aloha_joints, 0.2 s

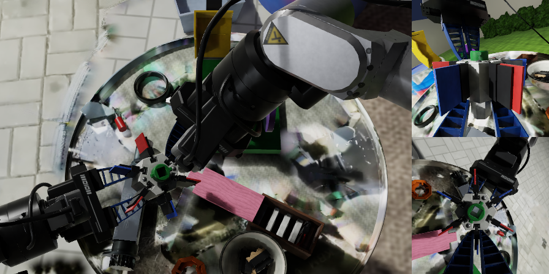R joints -93 -38 74 -74 59 -65 -13, 381 88 159, -22 55 -81, 52 77 38, 8. L joints -15 74 -51 -102 15 -40 74, 349 134 115, 44 -89 -9, -88 -40 -26, 30. Camera 126 34 797, 41 1 -91, 3 -100 0
[-0.266, 1.297, -0.896, -1.776, 0.259, -0.690, 1.287, 0.29, -1.622, -0.663, 1.291, -1.286, 1.032, -1.134, -0.226, 0.08]

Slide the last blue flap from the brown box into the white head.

[-0.265, 1.298, -0.895, -1.778, 0.259, -0.691, 1.288, 0.00, -1.619, -0.657, 1.291, -1.275, 1.028, -1.139, -0.231, 0.21]
